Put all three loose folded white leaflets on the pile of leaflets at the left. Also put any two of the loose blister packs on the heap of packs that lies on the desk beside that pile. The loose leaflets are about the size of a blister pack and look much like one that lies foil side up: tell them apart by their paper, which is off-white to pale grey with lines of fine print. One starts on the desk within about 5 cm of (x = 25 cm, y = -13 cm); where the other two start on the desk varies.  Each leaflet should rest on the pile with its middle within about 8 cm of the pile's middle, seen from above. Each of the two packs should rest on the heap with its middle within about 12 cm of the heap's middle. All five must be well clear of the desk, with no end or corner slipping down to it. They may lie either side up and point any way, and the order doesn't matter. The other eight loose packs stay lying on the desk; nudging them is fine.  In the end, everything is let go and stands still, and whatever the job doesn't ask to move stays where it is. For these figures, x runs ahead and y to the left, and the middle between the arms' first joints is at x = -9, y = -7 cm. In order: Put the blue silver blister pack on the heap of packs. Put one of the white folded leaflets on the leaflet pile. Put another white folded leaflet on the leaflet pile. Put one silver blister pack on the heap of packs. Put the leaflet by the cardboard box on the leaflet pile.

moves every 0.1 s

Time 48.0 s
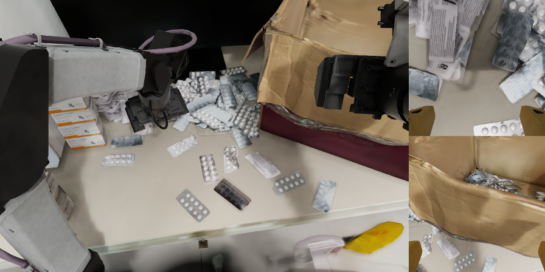C551 R554567327510555583599501487094 L468626367484589543592497540070

L516496455498492500500
L511495466500493500500
L509494467501492499500
L509495462500491499500
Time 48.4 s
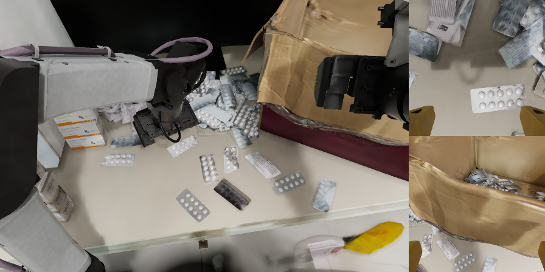C551 R554567327510555583599501487094 L474625356483590539589497545070

L513496455499491499500
L509496467501492499500
L507498467501492499500
L506500462500491499500
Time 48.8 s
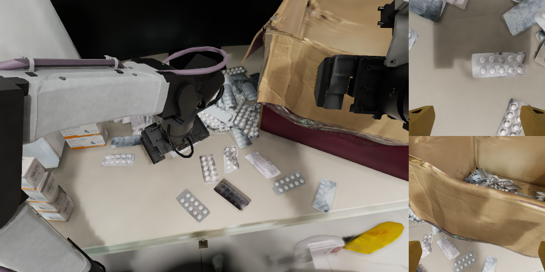C551 R554567327510555583599501487094 L479625345483592536586497550070

L510501455500491499500
L506499467501492499500
L505506469501492499500
L504513467500491499500
